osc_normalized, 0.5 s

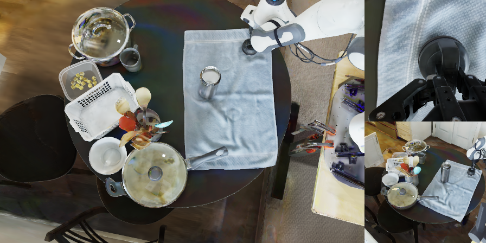R 519 -297 72, 0 1 -100, -47 88 1, 20. Camera 667 400 1383, 5 -19 -98, -97 -26 0

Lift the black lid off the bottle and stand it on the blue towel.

[0.001, -0.002, 0.020, 0.002, -0.002, -0.006, -0.60]
